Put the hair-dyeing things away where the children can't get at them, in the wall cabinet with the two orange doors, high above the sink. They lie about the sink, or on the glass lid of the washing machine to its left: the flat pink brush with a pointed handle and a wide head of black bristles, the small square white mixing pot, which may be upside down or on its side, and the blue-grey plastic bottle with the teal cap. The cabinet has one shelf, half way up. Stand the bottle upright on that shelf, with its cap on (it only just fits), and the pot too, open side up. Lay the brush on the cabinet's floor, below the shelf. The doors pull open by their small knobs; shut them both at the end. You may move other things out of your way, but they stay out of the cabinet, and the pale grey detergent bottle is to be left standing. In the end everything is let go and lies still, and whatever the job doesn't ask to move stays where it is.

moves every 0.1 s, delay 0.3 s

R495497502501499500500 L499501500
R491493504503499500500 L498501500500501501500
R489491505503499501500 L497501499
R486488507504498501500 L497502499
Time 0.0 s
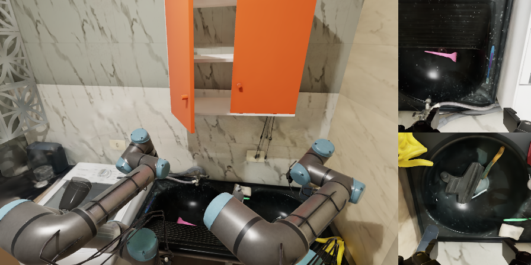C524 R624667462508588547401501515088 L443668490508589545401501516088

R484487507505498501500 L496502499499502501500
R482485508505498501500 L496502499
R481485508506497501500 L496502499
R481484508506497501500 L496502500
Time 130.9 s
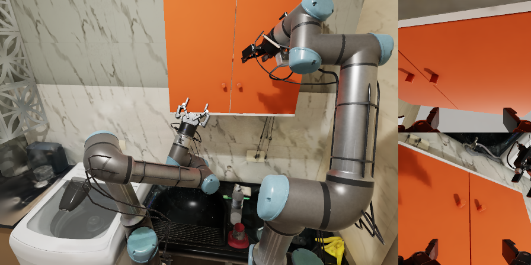C524 R551523467469550581407501464088 L500564480535421550407479530088

hold
hold
hold
hold
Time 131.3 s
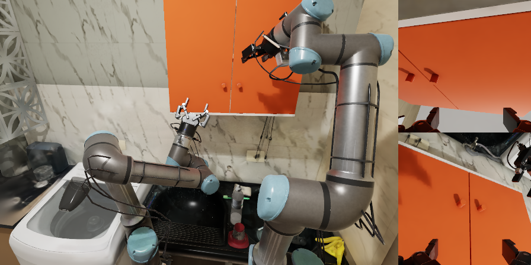C524 R551523467469550581407501464088 L500564480535421550407478530088

hold
hold
hold
hold
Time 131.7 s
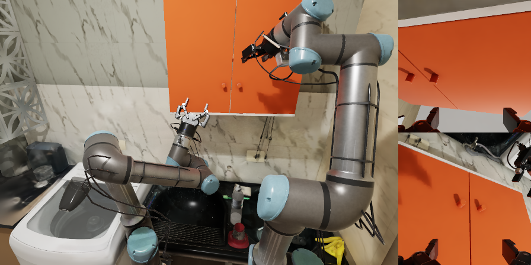C524 R551523467469550581407501464088 L500564480535421550407479530088

hold
hold
hold
hold
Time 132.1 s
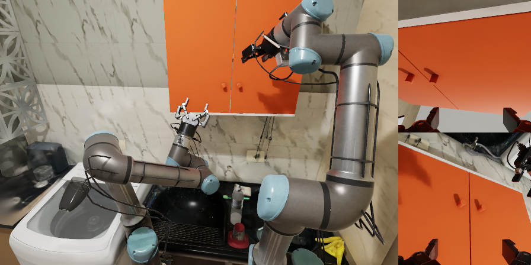C524 R551523467469550581407501464088 L500564480535421550407478530088

done
